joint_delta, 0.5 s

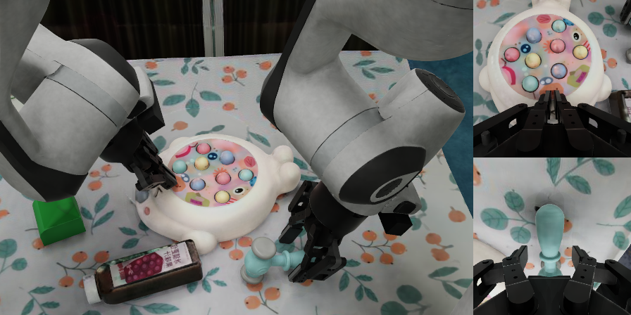R joints 37 1 -20 -166 78 155 -17, 285 -139 41, -1 42 -91, -100 -6 -2, 56. L joints -21 12 -3 -145 -74 156 80, 424 40 72, 8 -47 -88, -98 -18 0, 6. Camera -155 -13 746, 67 -7 -74, -10 -99 0

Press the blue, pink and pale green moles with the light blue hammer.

R499523500511502492495458 L501538494523468514532500
